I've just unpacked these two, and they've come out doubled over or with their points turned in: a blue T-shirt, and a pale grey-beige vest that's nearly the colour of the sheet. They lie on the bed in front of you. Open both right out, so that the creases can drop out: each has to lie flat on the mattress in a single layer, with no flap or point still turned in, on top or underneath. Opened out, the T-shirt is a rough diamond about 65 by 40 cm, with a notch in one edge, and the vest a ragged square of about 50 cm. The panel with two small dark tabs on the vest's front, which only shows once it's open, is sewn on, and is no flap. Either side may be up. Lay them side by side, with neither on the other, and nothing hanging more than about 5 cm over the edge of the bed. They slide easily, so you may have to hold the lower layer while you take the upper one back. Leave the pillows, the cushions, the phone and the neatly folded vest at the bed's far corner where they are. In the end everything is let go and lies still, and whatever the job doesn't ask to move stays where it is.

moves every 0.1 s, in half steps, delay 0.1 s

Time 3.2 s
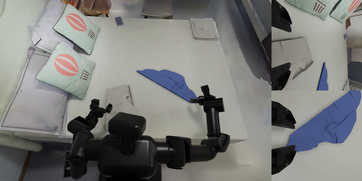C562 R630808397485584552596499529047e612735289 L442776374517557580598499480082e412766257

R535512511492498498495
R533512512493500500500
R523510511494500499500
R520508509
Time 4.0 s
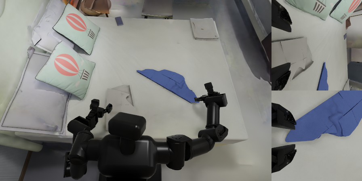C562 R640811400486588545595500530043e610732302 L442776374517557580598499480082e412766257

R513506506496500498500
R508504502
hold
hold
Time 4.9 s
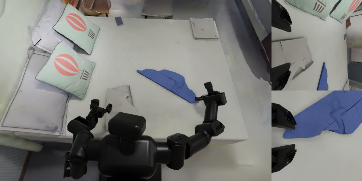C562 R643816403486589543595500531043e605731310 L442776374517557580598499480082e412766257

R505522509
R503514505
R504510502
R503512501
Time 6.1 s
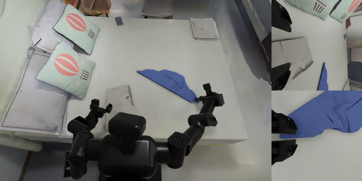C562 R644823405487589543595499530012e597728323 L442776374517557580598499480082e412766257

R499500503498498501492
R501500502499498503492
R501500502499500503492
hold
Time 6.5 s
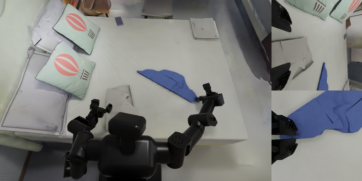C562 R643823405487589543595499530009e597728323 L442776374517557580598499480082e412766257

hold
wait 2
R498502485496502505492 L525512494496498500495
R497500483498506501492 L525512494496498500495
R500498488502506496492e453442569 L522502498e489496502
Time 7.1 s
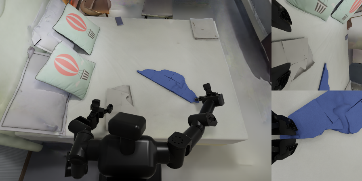C562 R643823404485589543595501530009e596726325 L444777374515559579598499482081e414767258

R494494475504510495492e434414590 L528510497498496501500e495498503
R484490456501516497492e437408584 L550526490494494501495
R483490442500518500492e451422558 L573532485492496498500
R483494431498520501492 L572528486492496498493
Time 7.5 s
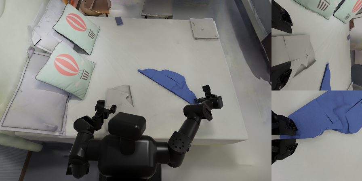C562 R641823400490589545597499525009e588716336 L450780373512561578599500485077e417768259

R483498426498522501492 L570530485490496499494e531510512
R477500425498522501492 L572528486491496501492e523508514
R475500426498520501492 L572530486493498500494
R485500453498512501492 L549518491
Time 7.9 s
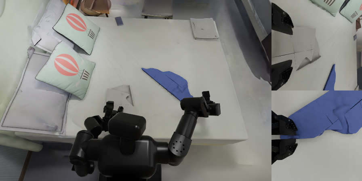C562 R637823386496589546599499511009e581706341 L463786370508566575599500490069e425770261

R485500453498514501492 L546518490494498499494
R480498444500518500492 L552524489493494500495
R483500454500512500492 L548516489494498499500e497504518
R489506460494510509492 L545518489496498500494e489504523
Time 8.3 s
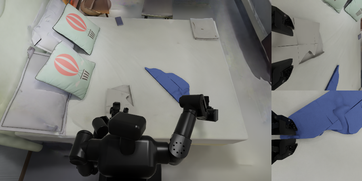C562 R634823377500589546600500501009e579701343 L471790368507568573600499492064e431771261

R493502481496506505492 L526514496497498502495
R495498489501504497492e284774467 L518506496
R496494493505504490492e256862406 Le472500520
R487500480499498494492e299894328 L526512496497498499500e481502523
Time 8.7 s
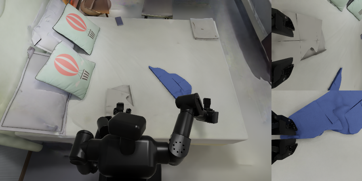C562 R634823372499589545600505493009e574705344 L477792367505570571600499494059e430771263

R443496519505486504492e359860277 L526514496
R399502558509476511492e402786288 L520506495
R376514570509470515492e437706318
R374528559504470518492e462634363 Le489500512
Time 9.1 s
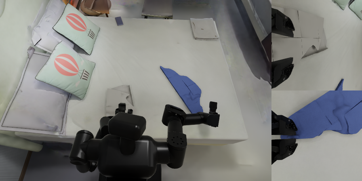C562 R645820363511590542598497482009e555745331 L480794366505571570600499494059e427771266

R406532530498476513492e481568420 Le489500512
R471518499494490501492
R502502496
hold
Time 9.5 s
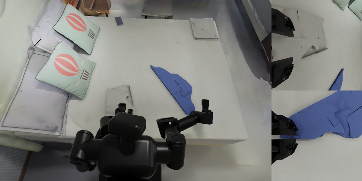C562 R631823369499590544600504494009e551759317 L480794367505571571600499495059e426771267

hold
hold
hold
R496504479494504506492 L523512495496498500495
R495504480494504506492 L523512495496498500495
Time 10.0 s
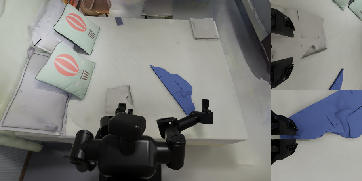C562 R631823368499590543600504493009e551759316 L480794366504571570600499495058e426771267

R499502491e506508487 L515504498
Re503508486 Le491500505
Le490500506
hold
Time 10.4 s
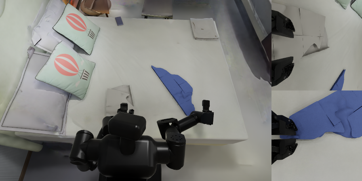C562 R631824366498591541600506492009e552760315 L483795366504572569600499496054e428772268

hold
hold
R492498484504504514492 L512506497498498501500
R484496467510508527492 L526512493497496502500
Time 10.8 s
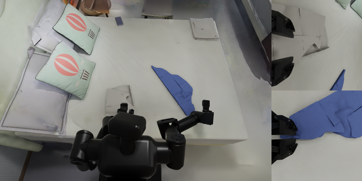C562 R630824366496591542599508492009e552760315 L483795366504572569600499496054e428772268

R487496456510512531492 L535514492
R487496456510514531492 L535514492497496499500e513502513
R487496461510512531492 L534514493496496500494e512502516
R486498462508510532492 L536514494496498500494
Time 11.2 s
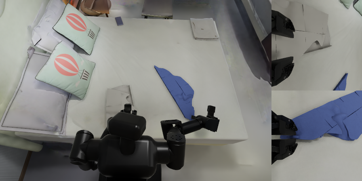C562 R627822358480585549594530486009e557760313 L489798365501574568600500499054e432772269

R485500465507508534492 L536514494496498500494
R484500467507508534492 L534514493496496500500
R482500467505508535492 L534514493
R481500465505510535492 L532514494497496499500e515500512
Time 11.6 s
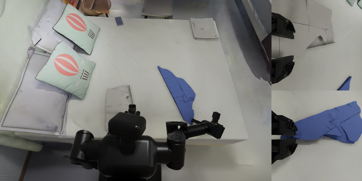C562 R623821351464575555584552484009e564761310 L496801363499576565600500501048e437772271

R479500462507510534492 L532516492496496500500e515500517
R475500456508512532492 L534514493496496500500
R473502456508512528492 L534514493496498500494
R470514441497506521492e518538362 L527512495496498500494
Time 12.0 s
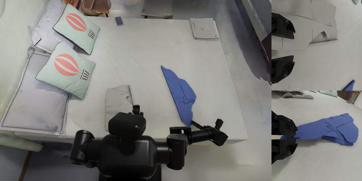C562 R619819346453560565567572483009e570764301 L502804362498578563600500503047e441772273

R476516446493502511492 L520508497498498501495
R484504467498504504492 L511502498
R485500479
R484502482498504501492
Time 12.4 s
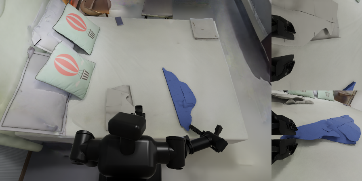C562 R615820338451557566561577479009e571769283 L506806361497578562600500504043e443772274

R488502484 Le488502515
R490500487500504500492e495504461 Le486502516
R490500487e496504455
R489504483497502499492
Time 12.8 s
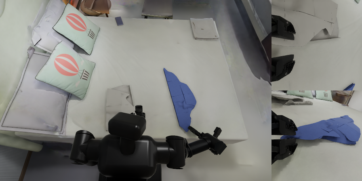C562 R613820335452556568560577478009e569770278 L506805361497578562600501505042e442772275

R489502486
R493500493
Re501500483
Re502500485
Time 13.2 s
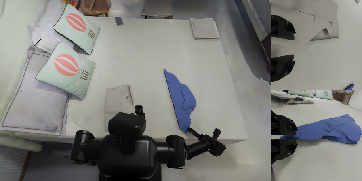C562 R612820333453557568559577477009e567770274 L506806361497578562600501504042e442772276

hold
hold
hold
R501500502500502500522 L498524520
R500500500500502500522 L497544537503500501500
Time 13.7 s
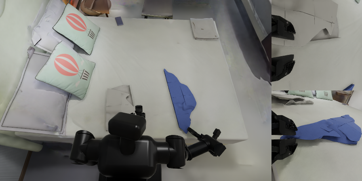C562 R612820333453557568559577476010e568770273 L506806362497578562600500504042e441772276

R498500501502500499519 L492540536
R510484496500500500512e517494478 L494528520
R518472491500500500506e522494486 L496522509e482500516
R523472488 L496520505e480500517
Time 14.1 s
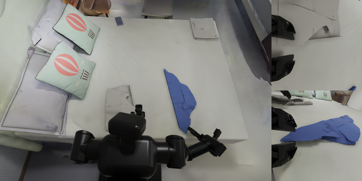C562 R613819332453557568559577476031e569770272 L505813367497578563600500505042e440772279

R512484497 L499510503
R512484500 L503502501502500499460
R510484496 L503500501502500499460
R510484494 L500502500500500500465e490500514
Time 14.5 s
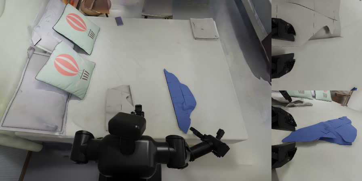C562 R616815332453556568559577477033e572769271 L505815367496577563600501505025e437773281

R507488493 L500502500500500500484e486500516
R507488493 L500500500500502500491
R506488494 L502500499500500500491
R506488494 L500500500500500500491
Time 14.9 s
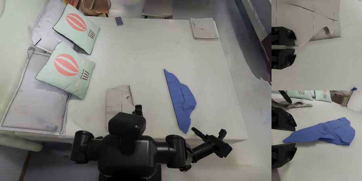C562 R618812331453556568559577477033e575768268 L505816367496577563600501505009e436772282

R504492495
R501496497
Le493500511
Le494500509
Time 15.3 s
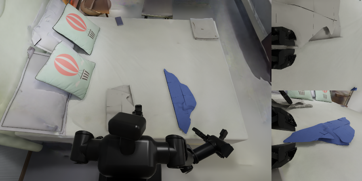C562 R618811330452556568559577477033e577767266 L505815367497577563600501505009e436772283

hold
hold
hold
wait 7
R507496512499498498505 L500470500501500490491
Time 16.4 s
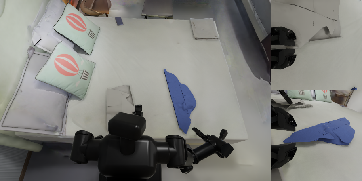C562 R618811330452556568559577477033e577767266 L505815367497577564600501505009e435772284

R516494526500494496505 L500440500500500481491
R520492532499494494500 L497422502501498476491
R511498521e532484492 L497450502502498485491
R511496521499496498500e537480487 L491452501500500486491
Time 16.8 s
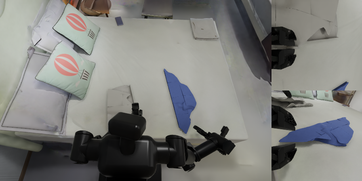C562 R621810333452558566562576478037e580766269 L505806367505577564599490505009e432772283

R517502516495492496500 L488438500500500481491
R520496528497492495500 L482422504502498477491
R512496523 L488450503503500486491e474498504
R512496523498496497500e527484502 L480452503502500487491e468496506
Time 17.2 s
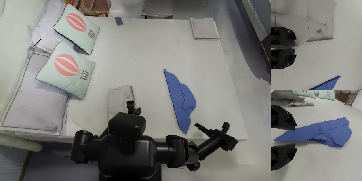C562 R624808339451560563565574480037e587762269 L503794367515576564597477505009e428772281

R516498526498496497500e531480504 L472440501502500485491
R519496526497494495500 L467426504503498479491
R510498520 L476454503502498487491
R512496523500496496500 L471458502501498490491
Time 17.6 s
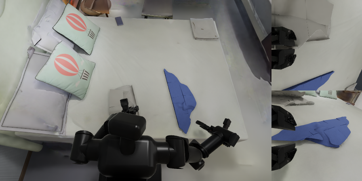C562 R627807343451562561567572481037e592759271 L499783366523573564594467504009e421771282

R517496527499494494500 L461448501502500487491e451488504
R520492532499492494500 L450438503502500485491e439484505
R512496523 L465458505504498491491
R509498523499496498500 L461462505503498493491
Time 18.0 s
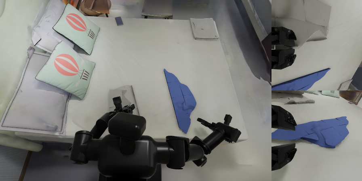C562 R630806348451564559570569483037e596756276 L492774366529571564591459504009e413769282

R512498528498494497500 L451458497502500492491
R516494533499494494500 L437448501503498489491
R509496523500496496500 L459466502503498493491
R511498521500496496505 L454472502e441470499
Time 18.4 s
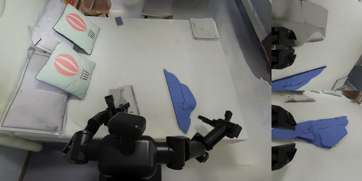C562 R632805353450566556573567485037e598754281 L483767366533569564589454504009e404765281

R514498527497494495505 L443468500501500497491e421456495
R516494533499494494500 L428464502502500496491
R510496524 L452476502
R507498519500494496500 L449482501
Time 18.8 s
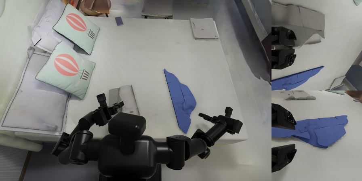C562 R635805358451568554576564487041e601751286 L472761365535568564587451503009e392758279

R508498521497492492500e511484514 L440480497
R509496525498492489500 L425478500e433438459
R505498516497496492500 L448486499e454454472
R505500516499496494500 L446492500500498504491
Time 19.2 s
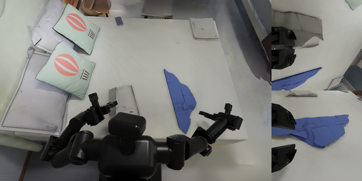C562 R636804362452572551579560490042e602748289 L461758365536568565587451503009e382750273

R506500522497494492500 L437492497
R507498526499492491500 L420490500501498506491
R504496518499494494500 L443494500500496504491
R503498517499494494500 L446498500501498506491
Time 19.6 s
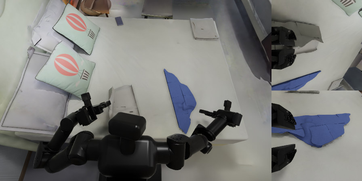C562 R638804365454575548583555492042e603747292 L450756364534568565588453504009e378744266

R506500522499494491500 L437502497501500509491
R507498526499492491500 L420502500499498510491
R502498518500494496500 L446500500499498506491
R501500521499494494500 L448504499500498507491
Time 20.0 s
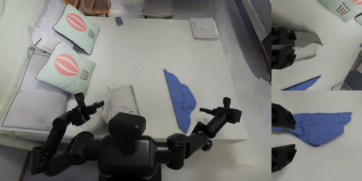C562 R639804368456578545586551495042e603745295 L439757364531570564590457503009e377742262

R505502523497494492500 L439510496502500511491e507502481
R503498528499492491500 L423514498500498512491e507500481
R502498518499494494500e486500530 L449508501500498507491
R500498519499494494500e482500532 L451512500501498509491
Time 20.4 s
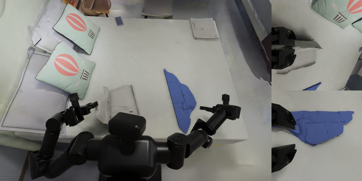C562 R641804372459581542589545499042e603743300 L426759363525572564593464504009e378741258

R498496532501494494500 L440520497500500514491
R503496531500492493500 L425526497499498517491
R500498519500496496500 L452514499500500512491
R500500519499496494500 L454520498500500512491
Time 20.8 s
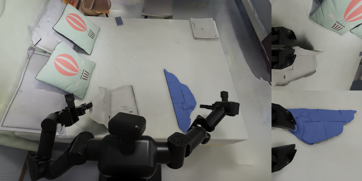C562 R641803376461583540591541502042e601742305 L416762363519574564596472504009e378741257

R503500524499492491500e485492533 L444530497501500516491
R502496529499490491500e482488539 L432534497500498519491
R495496526 L458518500500498512491
R498498523500496496500 L459522502502498511491e502494487
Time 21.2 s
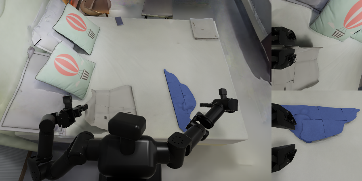C562 R642803379465586536593536505042e599740310 L406768362512577563598482504009e380742255

R502500522499494491500 L449536501501500513491e505496481
R502496529499492491500 L436546495498498520491
R501498521499494494500 L460528496498498513491
R499498522500494496500 L467530499501500509491
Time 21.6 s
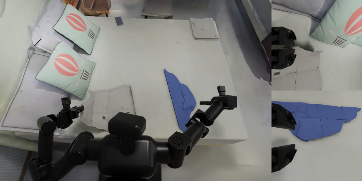C562 R643803384468588535595531509042e598737314 L395776362503577563600492505009e381743252

R502500522497492492500e487484529 L460544499502500511491e505492471
R501498528499492491500e486480534 L451554497498498513491e498474459
R492494529503496498500 L470538493497500511491
R494498513 L477544493
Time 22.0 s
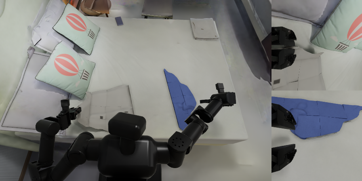C562 R644803387472590532596525513042e597734318 L387784362497577563600499505009e383742248

R498500504 L472554496e502482473
L465568493e499480475
L477548493
R498500504 L484548493
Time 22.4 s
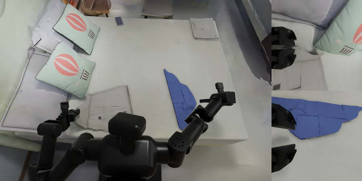C562 R644803388472590532596525513042e597734319 L382793362497577564600500505009e383740244

L486556497
L486564492
L495546491
L499538494
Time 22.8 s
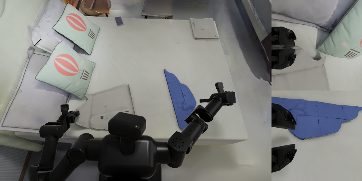C562 R644803388472590532596525513042e597734319 L378803362496577564600501506009e384739243

L500534496
L501532494
L502526496
L501522497
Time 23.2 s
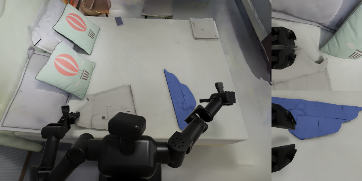C562 R644803389472590532596525513042e597734319 L377809362496577564600501506009e384739243

L502518499
L502516499
L502516499
L501516497
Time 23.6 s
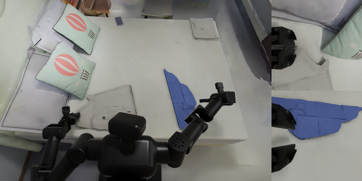C562 R644803389472590532596525513042e597734319 L376813362496577564600501506009e384740243

L503512498
L503508498
L503504498
L503502498
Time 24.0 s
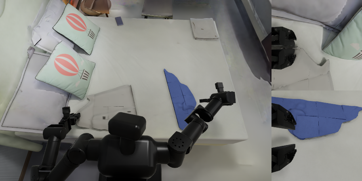C562 R644803389472590532596525513042e597733319 L376814362496577564600501506009e384740243

L503502498
L503502498
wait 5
R502500499e501498502
R512504500499500498500e504490502
R522508501499500494500e509480506
R531508497497500492500e513474506
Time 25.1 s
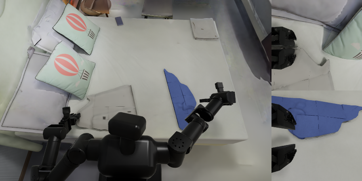C562 R645803389473591532596524513042e597732320 L377814361496577563600501505009e384740243

R537512496498500489500e516466507
R540514496498500489500e519458507
R537516498498500489500e523450507
R528516499501500490500e524446504
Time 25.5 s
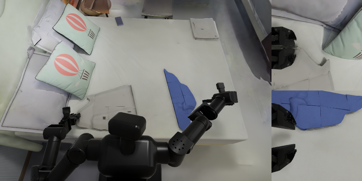C562 R653806389481593531598516513042e600726321 L377814361496577563600501505009e384740243

R521518496501498490500e522450501
R514518503504498491500e528432497
R502514511507498493500e541404494
R490514514510496494500e555372487
